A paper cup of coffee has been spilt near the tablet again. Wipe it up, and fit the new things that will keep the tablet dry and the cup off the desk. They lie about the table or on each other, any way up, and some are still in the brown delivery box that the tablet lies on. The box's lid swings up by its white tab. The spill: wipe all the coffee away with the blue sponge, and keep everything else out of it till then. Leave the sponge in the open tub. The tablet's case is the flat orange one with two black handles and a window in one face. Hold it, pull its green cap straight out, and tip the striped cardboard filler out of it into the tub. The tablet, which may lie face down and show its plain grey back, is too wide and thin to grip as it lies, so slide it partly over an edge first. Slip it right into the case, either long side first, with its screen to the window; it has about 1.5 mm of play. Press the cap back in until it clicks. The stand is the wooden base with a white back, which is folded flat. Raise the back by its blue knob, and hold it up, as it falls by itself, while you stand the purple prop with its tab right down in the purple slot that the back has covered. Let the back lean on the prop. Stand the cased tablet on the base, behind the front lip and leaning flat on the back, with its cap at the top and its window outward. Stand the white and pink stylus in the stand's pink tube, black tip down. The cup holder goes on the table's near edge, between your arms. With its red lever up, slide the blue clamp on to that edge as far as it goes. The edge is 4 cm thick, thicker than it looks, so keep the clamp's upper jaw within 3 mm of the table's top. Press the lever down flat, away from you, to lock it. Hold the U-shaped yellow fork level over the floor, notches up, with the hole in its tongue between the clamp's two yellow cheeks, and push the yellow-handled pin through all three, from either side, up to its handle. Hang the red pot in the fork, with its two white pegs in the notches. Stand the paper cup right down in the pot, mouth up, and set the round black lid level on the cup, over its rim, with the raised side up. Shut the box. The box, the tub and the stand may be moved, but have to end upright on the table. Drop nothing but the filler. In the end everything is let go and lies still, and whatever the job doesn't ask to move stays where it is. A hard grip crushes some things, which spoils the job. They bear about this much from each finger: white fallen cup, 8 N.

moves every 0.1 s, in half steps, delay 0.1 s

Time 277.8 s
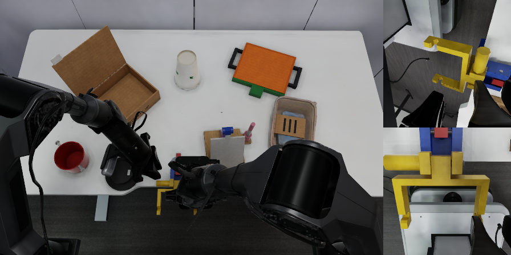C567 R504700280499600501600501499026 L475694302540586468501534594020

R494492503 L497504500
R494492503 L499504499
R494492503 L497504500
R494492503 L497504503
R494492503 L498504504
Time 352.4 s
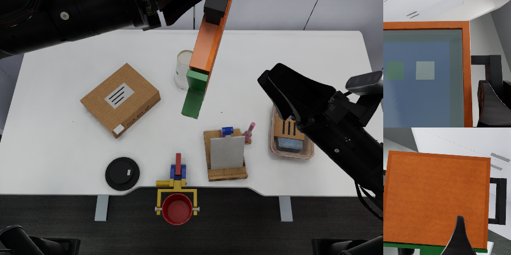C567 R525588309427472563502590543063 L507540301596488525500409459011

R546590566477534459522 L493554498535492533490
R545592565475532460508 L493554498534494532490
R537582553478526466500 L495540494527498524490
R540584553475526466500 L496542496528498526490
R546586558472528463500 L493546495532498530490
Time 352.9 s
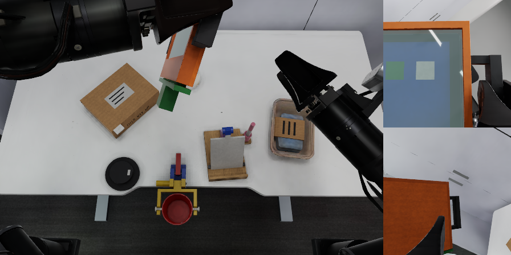C567 R533598319438491578528590534091 L506551302596503529520421442011

R537578547476522470500 L495536494527498524490
R541582549473522467500 L495540497528498526490
R547586552472522463500 L494546500531500529490
R539576543475520469500 L494534500526500523490
R544582544473520467500 L493538501528500526490
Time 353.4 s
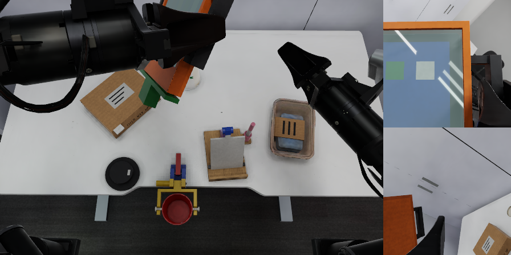C567 R541607327449509585548586520091 L505560302594515531533436431011

R550588549469522463500 L493544501531500529490
R543574539475518472500 L494534500527502524490
R546580539472518469500 L493540501528502526490
R551586542468520464500 L493546501532504530490
R545576535472516469500 L494536500527504524490
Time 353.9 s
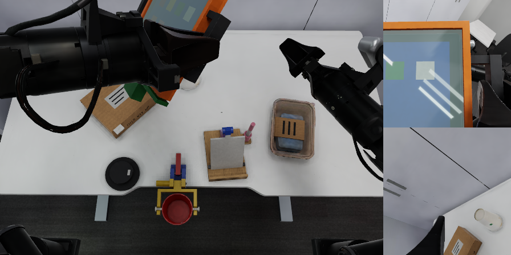C567 R548616335461527588563577505091 L504569302591527533542453422011

R549580537471516467500 L496540504528504526490
R553586541468518464500 L494548505532506530490
R546576531472516469500 L496538504527506524490
R552578531469516466500 L495544507527506527490
R557584537467518463500 L500554508529508533490
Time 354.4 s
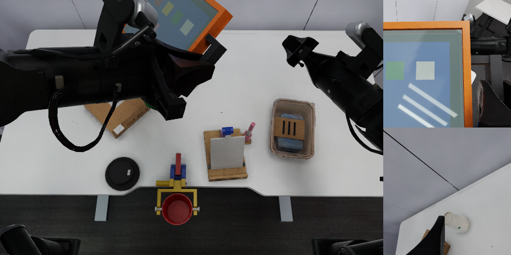C567 R555625343475544586577564490091 L503579302586538534546473415011

R549574528472516472500 L501544507526508525490
R552578528469516469500 L501552510527510530490
R558582531468516464500 L501560510528512534490
R551572524472514469500 L501546507524510527490
R554574524469514466500 L498550507525512528490
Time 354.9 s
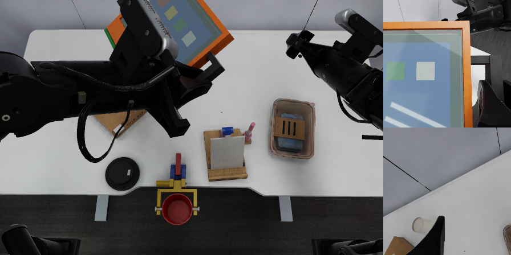C567 R562634351490558581585547477091 L502589303579550535544493410011

R561578532467514463500 L498554507528514531490
R553570523471512467500 L500542506526512525490
R557574522469514469500 L498546507527514530490
R562580525466518466500 L497550508528516531490
R554568519472514469500 L500540508526514525490
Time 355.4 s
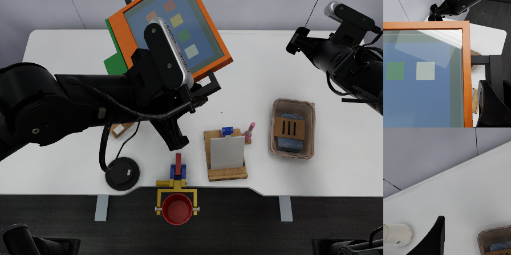C567 R570642358506568573590528467091 L501599303572560535536511407011

R559572517471516467500 L498546507524516527490
R563574522469516463500 L498550507527518530490
R557566516471514467500 L501540507524516524490
R553564511472514469500 L501546507525518528490
R553560511473514470500 L501550510528522531490
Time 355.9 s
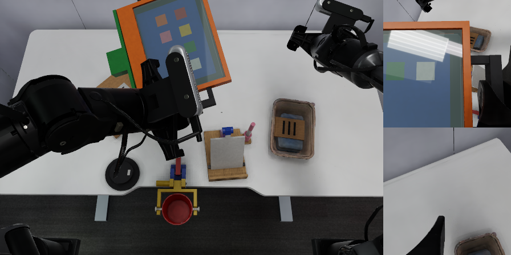C567 R577650365523575563591507459091 L499610304563569536524527407011

R540550499478512479500 L501558510529526536490
R525538486485508486500 L500564508529528538490
R520528480489506491500 L501564507529528538490
R518526481491506492500 L501564507529530538490
R517526480488508492500 L501564507528532537490
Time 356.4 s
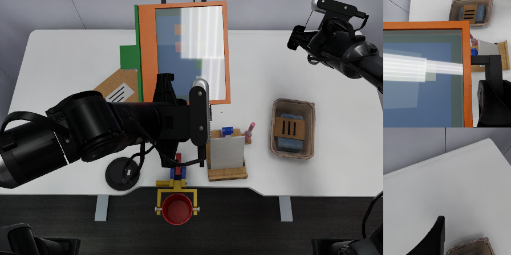C567 R580654368529576559591498458091 L497622305550578537500543410011

R518526478488508492500 L501562507526532538490
R518526478488508492500 L501562507525532537490
R515526481489508494500 L501562507523534538490
R515526481489506494500 L501564507522534537490
R515526481489506494500 L503564506521534538490
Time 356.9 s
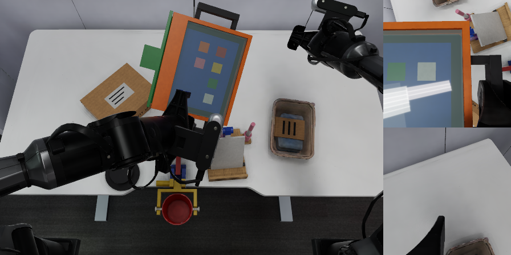C567 R580654368529576559591498458091 L496636306535585539469549419011

R515526481489508494500 L501564504519534536490
R517526480489508494500 L501564504519536536490
R517526480489508494500 L500564503516536536490
R515526481489508494500 L500566503516536536490
R515526481489508494500 L500566503515536535490
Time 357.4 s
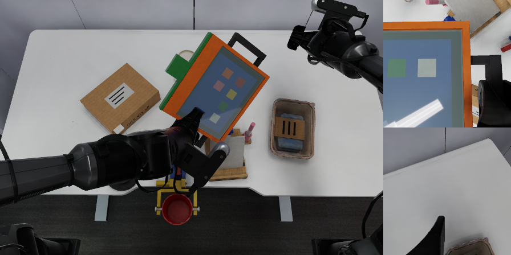C567 R580654368529576559591498458091 L495649307520589541440544434011

R515526481489508494500 L500566503514536536490
R515526481489508494500 L500566503512536535490
R515526481489508494500 L499566501512538535490
R514524482490506495500 L497566500511538536490
R509516489495504497500 L497568500511538536490
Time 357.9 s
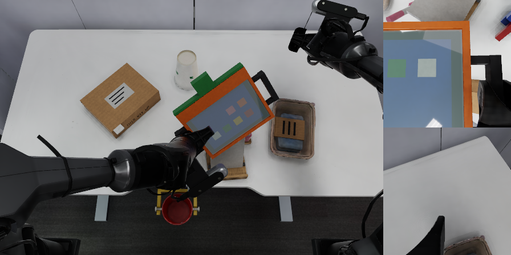C567 R581655367531577556590495456091 L494663309507590543416529454011

R505510493 L499568501509536535490
R503508495 L501566504509536535490
R503508495 L501542504506526522490
R503508495 L507536505508524517490
R503508495 L512532508508522515490
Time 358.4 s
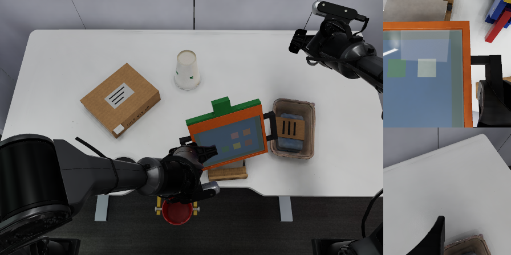C567 R582656367532577555589495455091 L493676309497589545404509475011

R503508495 L512534508506522516490
R503508495 L510522505507516510490
R503506495 L505516503505512509490
R502504496 L505514503505510509490
L504516502505510509490
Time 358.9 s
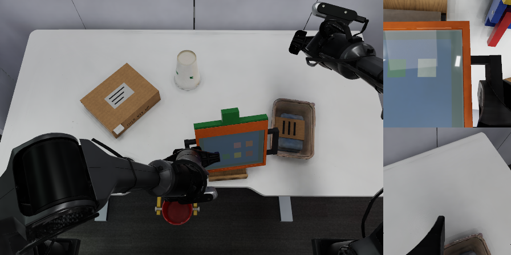C567 R582656366533577554589495455091 L494682310495588547401501487011

L501516501505510509490
L501512501505508506490
L496502504505502503490
L491496505504498502490
L490494504504496502490
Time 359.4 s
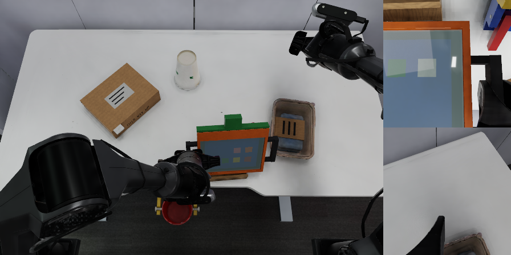C567 R582657366533577554589494455091 L494685310493588548400497492011

L490494504504496502490
L491494505504496502490
L491494505504496502490
L490494504504496502490
L490494504506496500490
L491494505506496500490
L490494504503494500490
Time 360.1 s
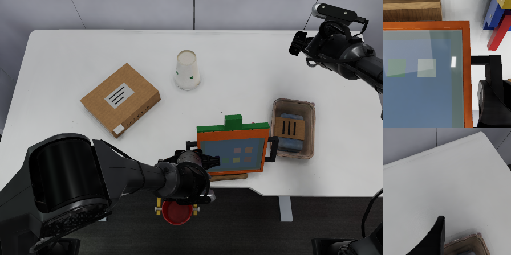C567 R582657366533577554589494455091 L494685310493588548400497492011

L490494504
L490494504
L491494505504496502490
L491494505506496500490
L491494505506496500490
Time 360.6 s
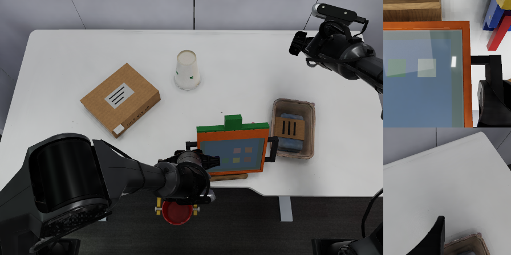C567 R582657366533577554589494455091 L494685310493588547400496492011

L491494505506496500490
L491494505504496502490
L491494505
L490494504
L491494505504496502490
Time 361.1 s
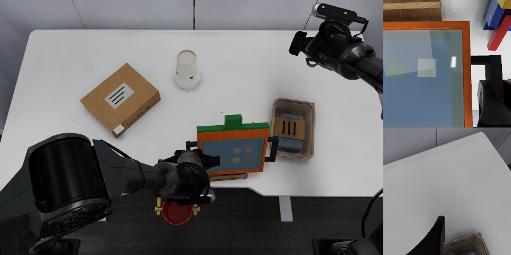C567 R582657366533577554589494455091 L494685310493588548400496493011

L491494505504496499490
L490514507504494499490
L488528508503494500490
L488534508503494500490
L490534507
L495528507504496499490
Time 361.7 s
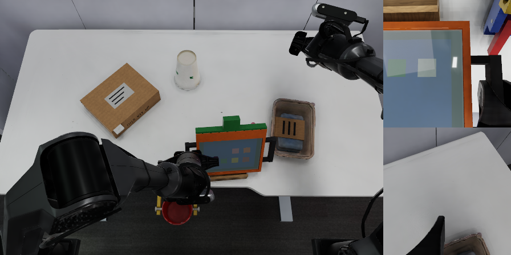C567 R582657366533577554589494455091 L494689311492588548400496491011

L497524508503496497490
L497514508503496497490
L500512508503496497490
L501510510506496497490
L501512510506496497490
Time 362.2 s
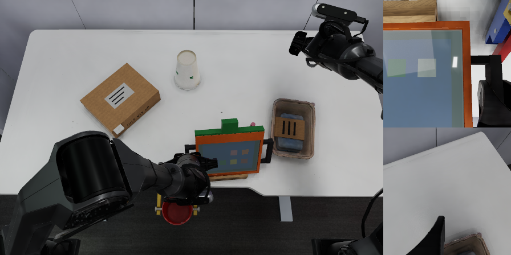C567 R582657366533577554589494455091 L494693311493588547400497491011

L497504508504496499490
L491500502504496502490
L490500501
L490500501
L491500502
L491500502
L491500502
L491500502
L491500502
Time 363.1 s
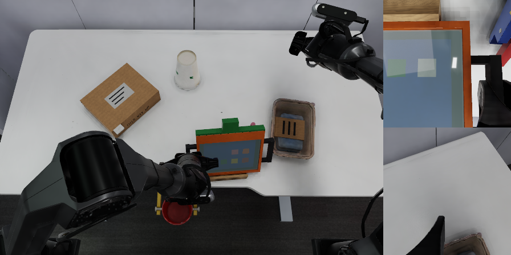C567 R582657366533577554589494455091 L494694312493587548400498491011

L491500502
L493500501
L493500501
L493502501
L493502501
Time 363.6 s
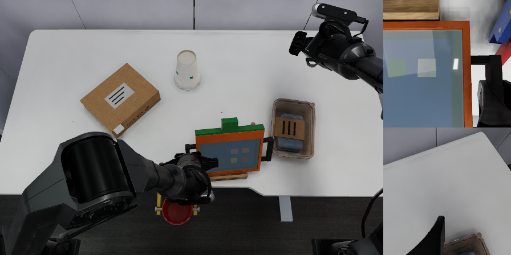C567 R582657366533577554589494455091 L494694312493587549401498490011

L493502501
L493502501
L493502501
L494502500
L494502500
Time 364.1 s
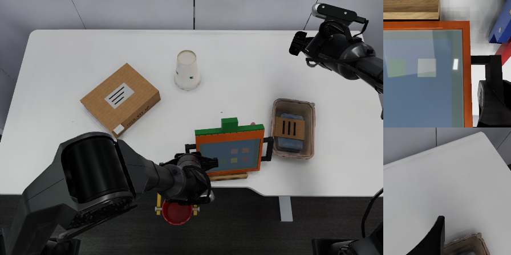C567 R582657366533577554589494455091 L494694312493587549401498490011

L496500501
L496500501
R470508503500490500500 L494502500500500503514
R442514504500482500500 L494502500500500503510
R425518506503478500500 L496502501500500503507
R417518510504476502500
R411514515505474503500 L502504496
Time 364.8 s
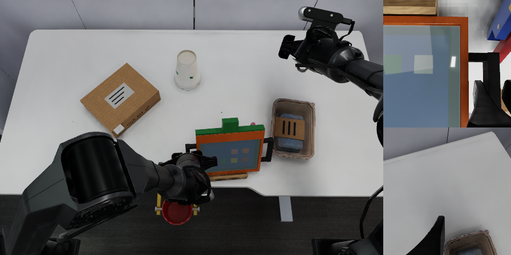C567 R574658366529577557592493462091 L493693312492586550401497488021

R408510518505474503500 L502504496
R427506514505480503500 L502504496
R427506517505480503500 L501488486
R421506520507478505500 L499472474
R412506522507476505500 L499460466
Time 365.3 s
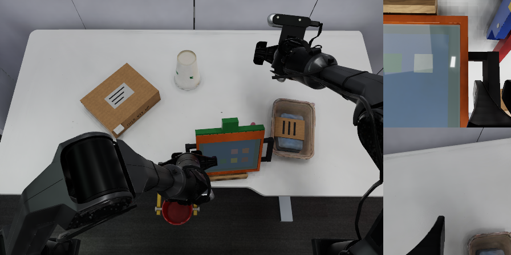C567 R559662368520576562597494477091 L493692312491586550401497488021

R425504519507480505500 L498466467497506503500
R424508517507482505500 L497472470498506504500
R420514518507480505500 L499472472497504503500
R411518518505478506500 L499470469
R427512514504482504500 L499476474
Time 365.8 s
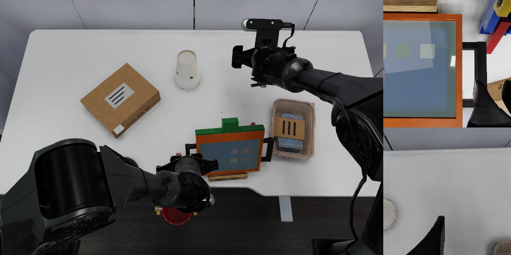C567 R544665370510575566599495490091 L493685307492586551401498488021

R427514514504484504500 L501490483497504503500
R424518514505482506500 L502500490
R414524515505480506500 L505504493
R430518512503484506500 L507504493
R428518513504484507500 L507504493
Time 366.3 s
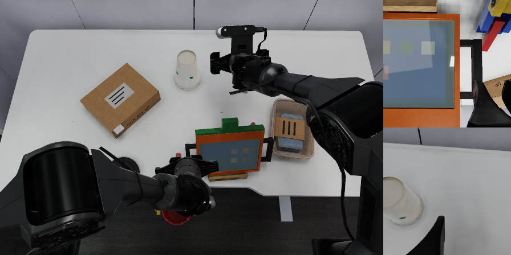C567 R530671372501574567600496503091 L493683306491586550401497487021

R424522514504484507500 L507504493
R414528515504482507500 L506504495
R430522512503484506500 L505504493
R429522510504484507500 L505504493
R427524512505484506500 L505506493
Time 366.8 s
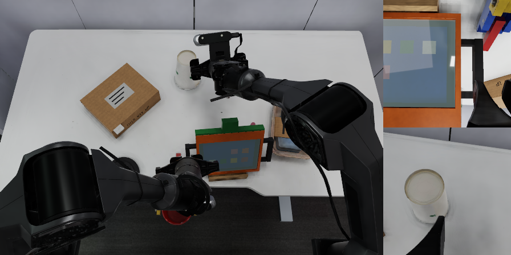C567 R516678374492573567599499513091 L493682306491586551401497488021

R426526513507484507500 L505506493
R433524509504486507500 L505506493
R443518508504488507500 L505506493
R453512510503490506500 L505506493
R461508511503492506500 L506504495
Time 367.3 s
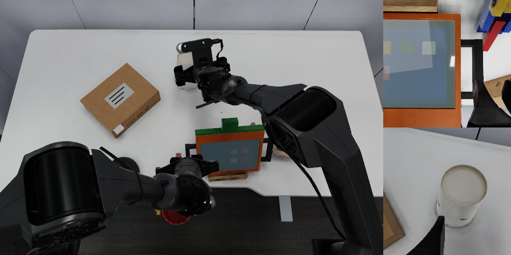C567 R504684375484572568597501522091 L493683306491586550401497488021

R467506508503494506500 L506502495
R471504507503494506500 L504502496
R473502506503496506500 L504502496
R476500506503496506500 L504502496
R487494506503498503500 L504502496
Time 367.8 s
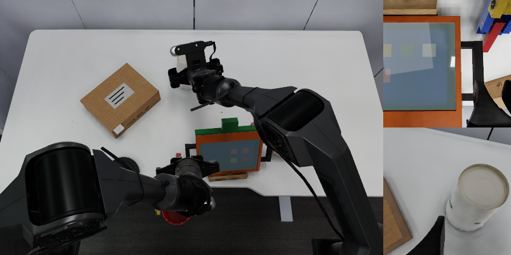C567 R500687376481571568597502525091 L493683306491586550401496489021

R497490508 L503500497
R502488509501502501500 L503500497
R502488509 L503500497
R500488508 L503500497
R500488508 L503500497
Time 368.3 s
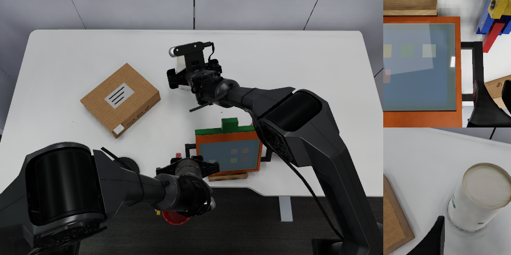C567 R499688375480571567597502526091 L493683306491586550401496489021

R498486510 L503500497
R498486510
R500488508
R500488508
R498488507
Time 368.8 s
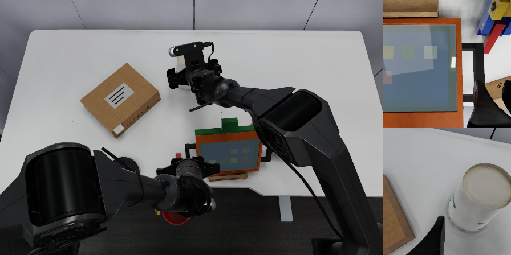C567 R499688376480571567597503526091 L494683305491586550401496489021

R500488508
R500488508
R500488508
R500488508
R500488508
R498490507
R500492506
R501494504
R500494503
R500494503
R500494503
R501494504
R500494503
R500494503
R500494503
R500494503
R500494503
R499508517
R500520530
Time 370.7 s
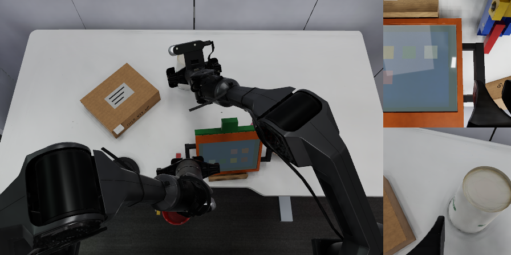C567 R499687376480571568597503525091 L494683305491586550401496489021

R498532537
R499538535
R500538533
R500532530
R502524523
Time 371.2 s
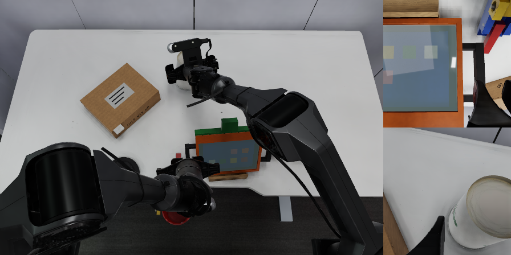C567 R497693383480570568597503525091 L494683305491586550401496489021

R502520520
R502518517
R502516517
R503516516
R500508508
